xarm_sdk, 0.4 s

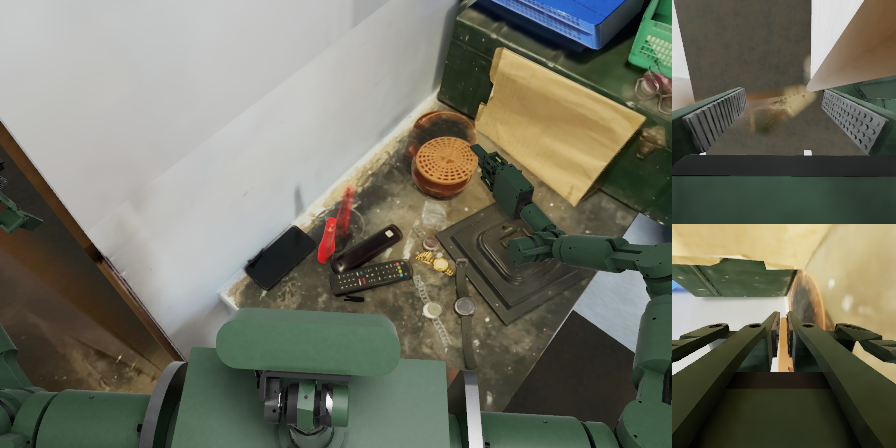R 787 -343 73, 90 37 -23, -21 -9 -97, 8. L 343 504 417, 30 -2 -95, -64 -74 -19, 85. Camera -123 -34 1145, 53 3 -85, 5 -100 0
right.set_servo_cartesian([786.9, -343.1, 73.5, -103.3, -0.1, -67.6])
right.set_gripper_position(80)
left.set_servo_cartesian([342.8, 503.7, 417.1, -168.6, -13.6, -43.7])
left.set_gripper_position(850)

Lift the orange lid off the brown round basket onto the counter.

right.set_servo_cartesian([787.1, -343.6, 91.2, -103.2, -0.1, -67.6])
right.set_gripper_position(20)
